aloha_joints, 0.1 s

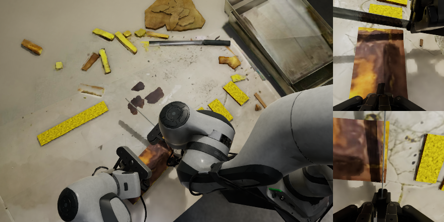R joints 68 1 -30 -153 10 144 17, 286 -67 73, -18 -4 -98, 22 -98 0, 17. L joints 62 29 -77 -163 -8 175 76, 332 75 59, -3 -50 -87, -98 -15 12, 1. Camera 233 58 943, 24 -19 -95, -61 -79 0
[1.088, 0.513, -1.344, -2.850, -0.138, 3.057, 1.320, 0.01, 1.191, 0.023, -0.530, -2.667, 0.167, 2.507, 0.295, 0.19]

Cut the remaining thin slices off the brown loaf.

[1.083, 0.518, -1.335, -2.843, -0.134, 3.056, 1.329, 0.01, 1.189, 0.032, -0.524, -2.679, 0.203, 2.532, 0.259, 0.00]
